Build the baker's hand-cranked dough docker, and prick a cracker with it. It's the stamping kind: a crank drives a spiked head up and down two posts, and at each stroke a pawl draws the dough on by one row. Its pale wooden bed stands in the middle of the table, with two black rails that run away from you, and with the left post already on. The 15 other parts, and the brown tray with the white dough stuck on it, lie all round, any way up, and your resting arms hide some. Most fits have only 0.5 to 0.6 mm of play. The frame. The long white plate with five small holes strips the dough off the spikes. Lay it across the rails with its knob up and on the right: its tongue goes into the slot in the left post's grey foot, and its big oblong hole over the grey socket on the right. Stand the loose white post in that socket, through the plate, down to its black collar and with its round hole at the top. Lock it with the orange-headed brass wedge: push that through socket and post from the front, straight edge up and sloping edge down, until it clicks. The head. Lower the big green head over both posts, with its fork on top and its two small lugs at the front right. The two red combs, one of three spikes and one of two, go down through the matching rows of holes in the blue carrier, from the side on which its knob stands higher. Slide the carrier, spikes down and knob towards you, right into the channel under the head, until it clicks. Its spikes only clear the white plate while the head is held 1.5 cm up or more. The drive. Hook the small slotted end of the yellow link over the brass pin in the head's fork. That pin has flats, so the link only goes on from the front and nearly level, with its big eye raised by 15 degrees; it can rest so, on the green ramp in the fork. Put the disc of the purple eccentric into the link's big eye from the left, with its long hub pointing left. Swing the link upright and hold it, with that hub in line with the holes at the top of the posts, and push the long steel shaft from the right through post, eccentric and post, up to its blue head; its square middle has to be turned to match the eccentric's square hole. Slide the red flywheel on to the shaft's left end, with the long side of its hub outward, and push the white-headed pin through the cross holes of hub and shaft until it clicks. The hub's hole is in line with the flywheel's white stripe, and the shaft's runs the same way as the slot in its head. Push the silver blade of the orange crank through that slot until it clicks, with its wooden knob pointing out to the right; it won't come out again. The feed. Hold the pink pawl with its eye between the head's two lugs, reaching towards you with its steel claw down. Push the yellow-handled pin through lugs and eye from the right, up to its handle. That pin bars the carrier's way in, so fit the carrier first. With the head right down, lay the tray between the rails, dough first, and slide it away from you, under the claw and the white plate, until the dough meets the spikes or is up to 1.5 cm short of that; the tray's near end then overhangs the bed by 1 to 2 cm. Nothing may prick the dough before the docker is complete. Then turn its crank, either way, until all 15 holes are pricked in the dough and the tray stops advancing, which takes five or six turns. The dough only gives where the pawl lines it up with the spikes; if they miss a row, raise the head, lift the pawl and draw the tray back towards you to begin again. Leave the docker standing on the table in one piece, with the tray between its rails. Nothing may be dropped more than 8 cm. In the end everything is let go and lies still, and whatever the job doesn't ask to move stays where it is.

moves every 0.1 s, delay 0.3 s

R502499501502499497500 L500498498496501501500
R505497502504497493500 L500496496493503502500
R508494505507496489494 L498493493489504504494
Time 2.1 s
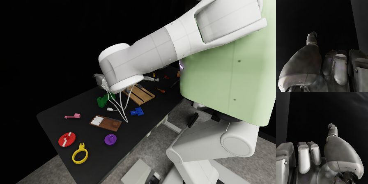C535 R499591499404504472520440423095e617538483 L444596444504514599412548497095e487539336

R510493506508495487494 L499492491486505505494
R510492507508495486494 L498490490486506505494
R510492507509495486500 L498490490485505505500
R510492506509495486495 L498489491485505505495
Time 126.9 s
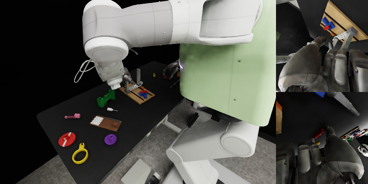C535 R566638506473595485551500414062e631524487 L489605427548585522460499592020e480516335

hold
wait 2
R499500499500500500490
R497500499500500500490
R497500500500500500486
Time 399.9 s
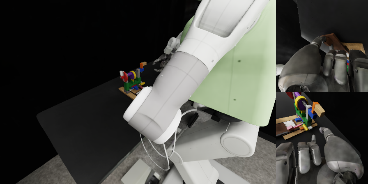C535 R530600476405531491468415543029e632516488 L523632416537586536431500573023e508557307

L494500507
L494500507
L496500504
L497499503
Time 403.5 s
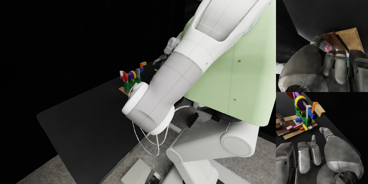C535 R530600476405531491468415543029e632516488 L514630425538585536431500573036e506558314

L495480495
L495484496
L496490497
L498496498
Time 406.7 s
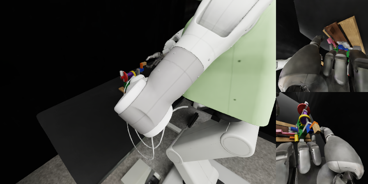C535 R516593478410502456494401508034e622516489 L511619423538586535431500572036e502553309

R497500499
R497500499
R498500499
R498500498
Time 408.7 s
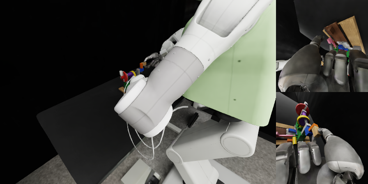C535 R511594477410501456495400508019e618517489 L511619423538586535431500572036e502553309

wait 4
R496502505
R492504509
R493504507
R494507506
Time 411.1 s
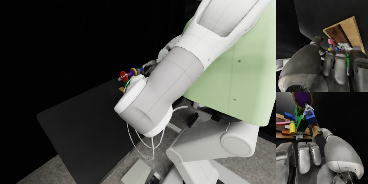C535 R507610480410501456495400508018e608528486 L511619423538586535431500572036e502553309

R508503492
R508500492
R509499491
R507498493
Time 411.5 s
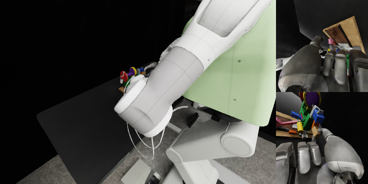C535 R511613477410501456494401508018e609528486 L511619423538586535431500572036e502553309

R508494493
R510491491
R509488492
R508485494
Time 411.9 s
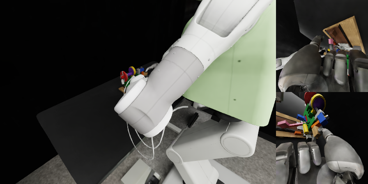C535 R514612472410501456494401509018e613527486 L511619423538586535431500572036e502553309

R505483497
R502482499
R500482502
R498482504
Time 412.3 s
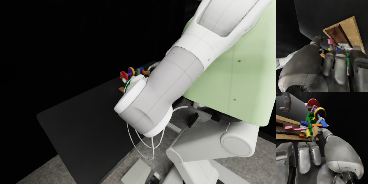C535 R518607469410501456494401509018e618523488 L511619423538586535431500572036e502553309

R495483507
R493484509
R492488509
R491492510
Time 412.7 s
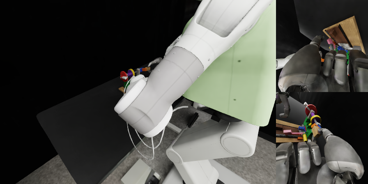C535 R518599469410501456494401508018e621520488 L511619423538586535431500572036e502553309

R492494509
R492496509
R491498510
R492499509
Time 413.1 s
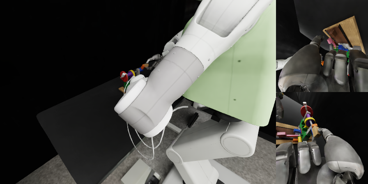C535 R514595473410501456494401508018e620518489 L511619423538586535431500572036e502553309

R492502508
R492504509
R493505507
R493507506
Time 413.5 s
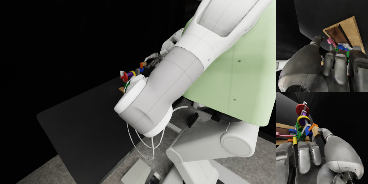C535 R511594477410501456495400508018e618518489 L511619423538586535431500572036e502553309

R494509506
R495509505
R496511504
R496513503
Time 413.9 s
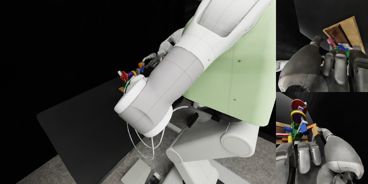C535 R507596481410501456495400508018e614519488 L511619423538586535431500572036e502553309

R497512502
R499513500
R500514499
R501513499
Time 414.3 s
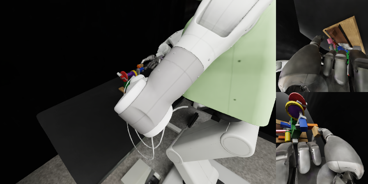C535 R505600483410501456495400508018e610522487 L511619423538586535431500572036e502553309

R502512497
R504513496
R504512496
R505510494
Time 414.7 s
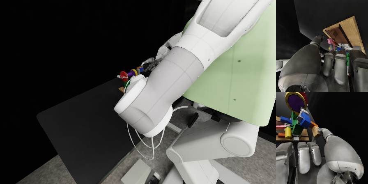C535 R505606483410501456495400508018e608525486 L511619423538586535431500572036e502553309

R506509493
R507508493
R508506492
R509505491
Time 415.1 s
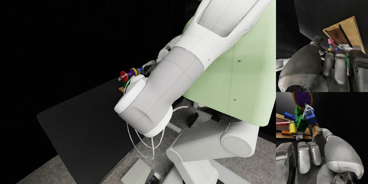C535 R507610480410501456495400508018e608528486 L511619423538586535431500572036e502553309

R507504492
R507501492
R509499491
R508498493
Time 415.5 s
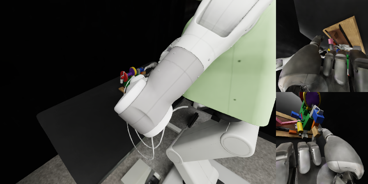C535 R511613477410501456494401508018e610528486 L511619423538586535431500572036e502553309

R509494492
R511491490
R509488492
R507486494
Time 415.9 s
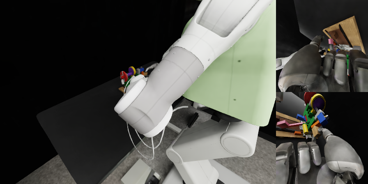C535 R514612472410501456494401509018e613527486 L511619423538586535431500572036e502553309

R505483497
R503482499
R500482502
R498482504
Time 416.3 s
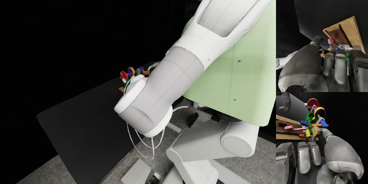C535 R518607469410501456494401509018e618524488 L511619423538586535431500572036e502553309

R495483507
R493484509
R493489508
R495494506
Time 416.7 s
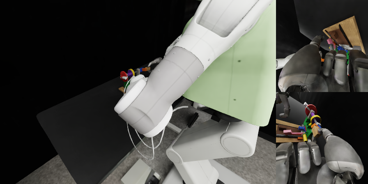C535 R518599469410501456494401508018e621520488 L511619423538586535431500572036e502553309

R496496505
R496497504
R496497504
R497497504
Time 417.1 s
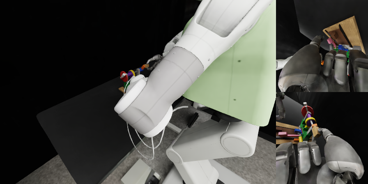C535 R515595472410501456494401508018e621518489 L511619423538586535431500572036e502553309

R497498503
R497499503
R497499503
R497499503
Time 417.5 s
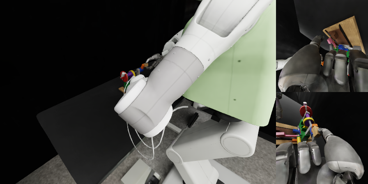C535 R514594473410501456494401508018e620517489 L511619423538586535431500572036e502553309

R497500503
R498500503
R498500502
R498500503
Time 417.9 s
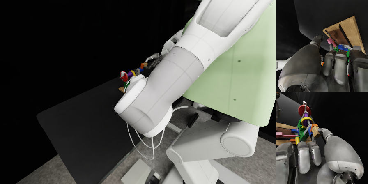C535 R513594474410501456495400508018e620517489 L511619423538586535431500572036e502553309

R498500503
R498501503
R498501502
R498500502
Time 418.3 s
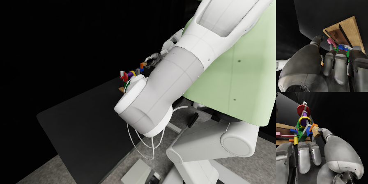C535 R512593476410501456495400508018e619517489 L511619423538586535431500572036e502553309

hold
hold
hold
hold
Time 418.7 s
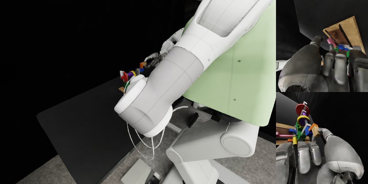C535 R511593477410501456495400508018e618518489 L511619423538586535431500572036e502553309

R496503504
R492505508
R493505507
R494507506
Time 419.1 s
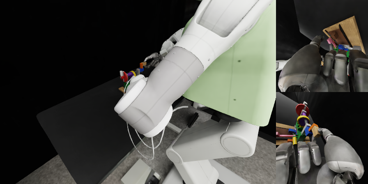C535 R510594477410501456495400508018e618518489 L511619423538586535431500572036e502553309

R494509506
R495509505
R496511504
R496513503
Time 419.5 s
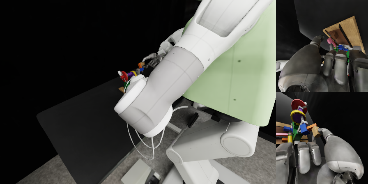C535 R507596481410501456495400508018e614519488 L511619423538586535431500572036e502553309

R497512502
R499512500
R500513499
R501512499
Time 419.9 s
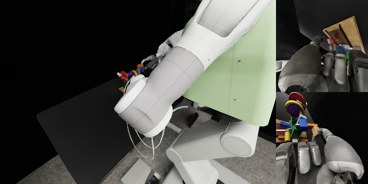C535 R505600483410501456495400508018e610522487 L511619423538586535431500572036e502553309

R502512497
R504513495
R504512495
R505510494
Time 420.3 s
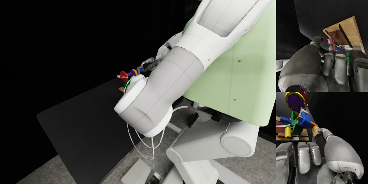C535 R505606483410501456495400508018e608525486 L511619423538586535431500572036e502553309

R507509493
R507508493
R507506492
R509505491
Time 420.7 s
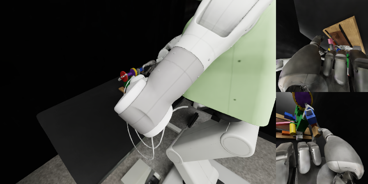C535 R507610480410501456495400508018e608528486 L511619423538586535431500572036e502553309

R508504492
R508501492
R509499491
R508498493
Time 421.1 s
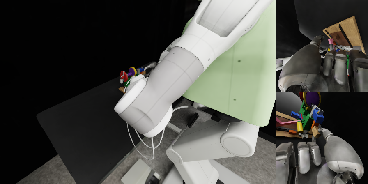C535 R510613477410501456494401508018e609528486 L511619423538586535431500572036e502553309

R509495492
R511491490
R509487492
R507485494
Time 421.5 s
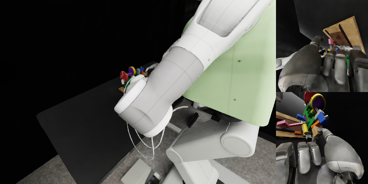C535 R514612473410501456494401509018e612527486 L511619423538586535431500572036e502553309

R505483496
R503482498
R500482502
R498482504
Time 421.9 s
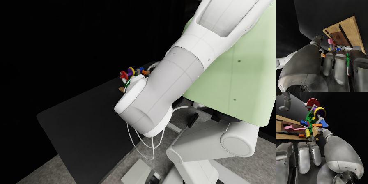C535 R518607469410501456494401509018e618524488 L511619423538586535431500572036e502553309

R495482507
R493484509
R492488509
R492491510
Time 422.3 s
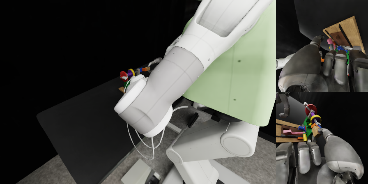C535 R517599469410502456494401508018e621520488 L511619423538586535431500572036e502553309

R492494509
R492496509
R491498510
R492499509
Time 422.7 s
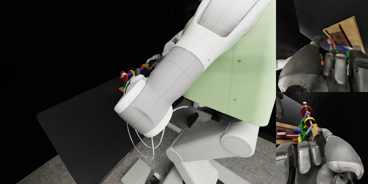C535 R514595473410501456494401508018e620518489 L511619423538586535431500572036e502553309

R493502508
R492505508
R493505507
R494507506
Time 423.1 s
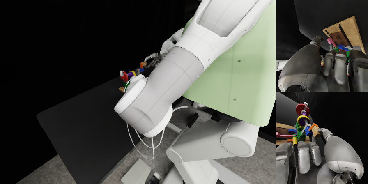C535 R511594477410501456495400508018e618518489 L511619423538586535431500572036e502553309

R494509506
R494509505
R496511504
R497513503
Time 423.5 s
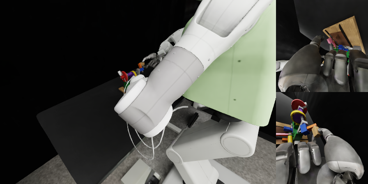C535 R507596481410501456495400508018e614519488 L511619423538586535431500572036e502553309

R497512502
R499512500
R500514499
R500513499
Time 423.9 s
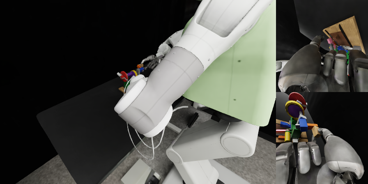C535 R505600483410501456495400508018e610522487 L511619423538586535431500572036e502553309

R502512497
R504512495
R504511495
R505510494
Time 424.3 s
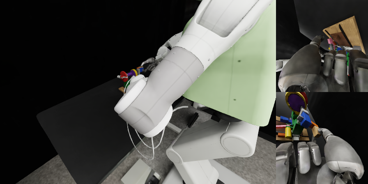C535 R505606483410501456495400508018e608525486 L511619423538586535431500572036e502553309

R507510493
R507508493
R507506492
R509505491
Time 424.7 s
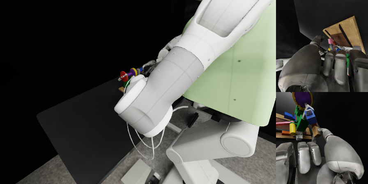C535 R507610480410501456495400508018e608528486 L511619423538586535431500572036e502553309

R508504492
R508501492
R510499491
R508498492
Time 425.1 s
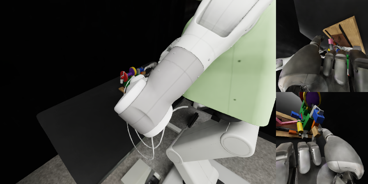C535 R510613477410501456495401508018e609528486 L511619423538586535431500572036e502553309

R509495492
R511491490
R509487492
R507485494
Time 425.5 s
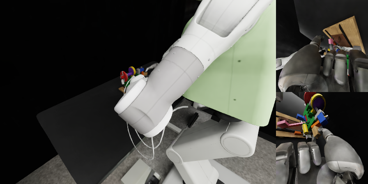C535 R514612472410501456494401509018e613527486 L511619423538586535431500572036e502553309

R505483496
R503482498
R500482502
R498482504
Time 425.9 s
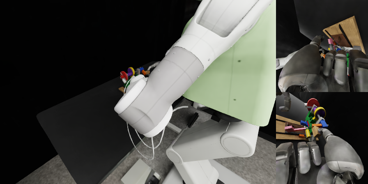C535 R518607469410501456494401509018e618524488 L511619423538586535431500572036e502553309

R495483507
R493484509
R494489508
R495494506
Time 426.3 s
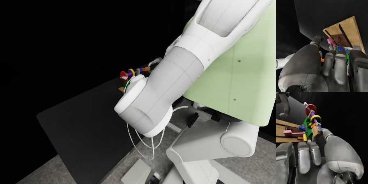C535 R517599469410502456494401508018e621520488 L511619423538586535431500572036e502553309

R495496505
R496496505
R497497504
R497497503
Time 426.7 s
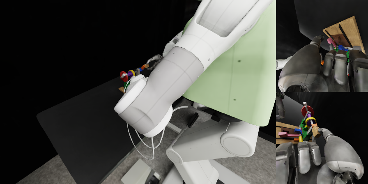C535 R515595472410502456494401508018e621518489 L511619423538586535431500572036e502553309

R497498503
R497498503
R497499503
R497499503
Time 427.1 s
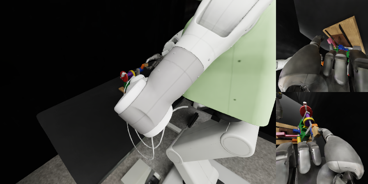C535 R514594473410502456494401508018e620518489 L511619423538586535431500572036e502553309

R497500503
R498500503
R498500502
R498500502
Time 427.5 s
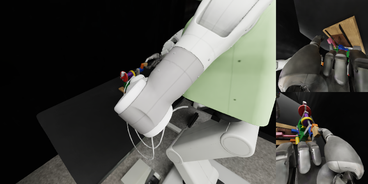C535 R513594475410501456495400508018e620518489 L511619423538586535431500572036e502553309

R498501502
R498501502
R498501502
R498501502
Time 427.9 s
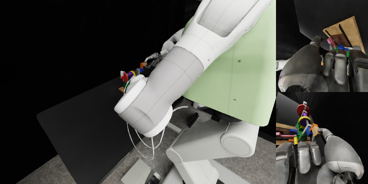C535 R512593476410501456495400508018e619518489 L511619423538586535431500572036e502553309

hold
hold
hold
hold
